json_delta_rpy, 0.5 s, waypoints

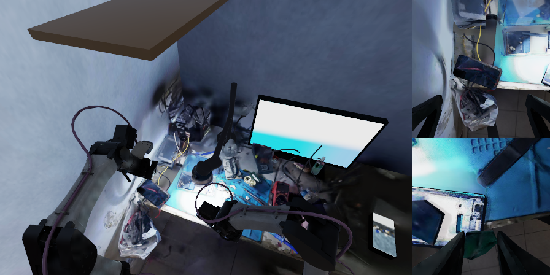R 197 -65 42, 25 -16 -96, -50 -87 2, 34. L 343 275 240, 39 -11 -91, -26 -96 0, 89. Camera -95 20 879, 69 2 -72, 2 -100 -1

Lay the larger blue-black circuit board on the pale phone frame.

{"right": {"position": {"x": 5.7, "y": 18.6, "z": 10.4}, "rotation": {"roll": -0.6, "pitch": -2.2, "yaw": -6.5}, "grip": 0.17}, "left": {"rotation": {"roll": 0.0, "pitch": 0.0, "yaw": -0.1}}}
